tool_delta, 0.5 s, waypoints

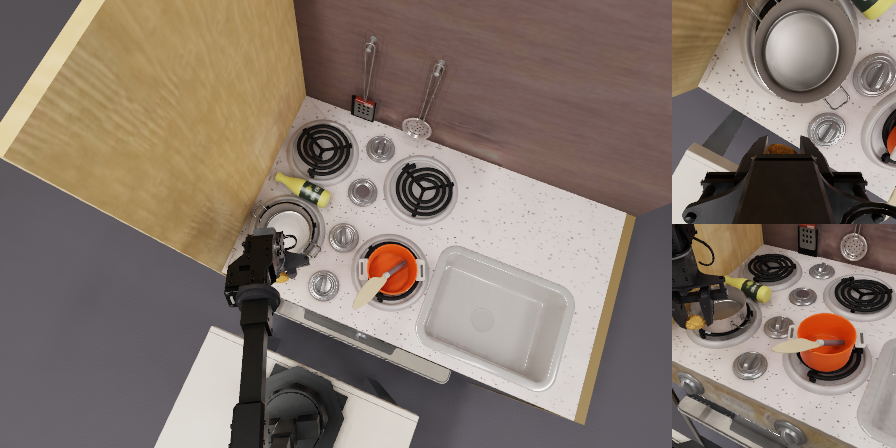R -94 679 98, 1 100 -4, 98 0 22, 29. Camera 772, -1 97 25, 100 1 0

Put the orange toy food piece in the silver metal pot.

R564517523500499500481
